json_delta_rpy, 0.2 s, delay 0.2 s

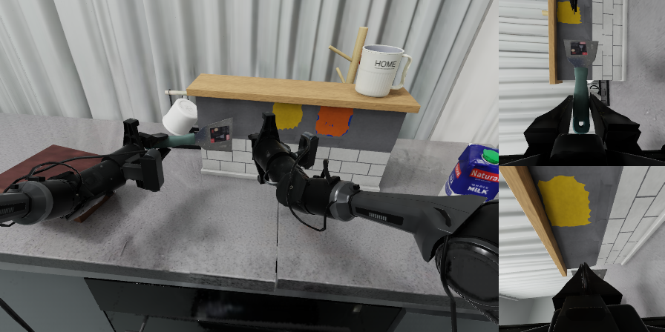R 454 41 192, 90 44 -3, -4 1 -100, 0. L 410 246 181, 93 -35 -8, -8 1 -100, 27. Camera -103 -1 503, 81 8 -58, 11 -99 2

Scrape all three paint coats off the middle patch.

{"right": {"position": {"x": -0.6, "y": 0.6, "z": -0.3}, "rotation": {"roll": 0.1, "pitch": -0.1, "yaw": -0.1}}, "left": {"position": {"x": 0.0, "y": -0.4, "z": -0.1}, "grip": 0.00}}
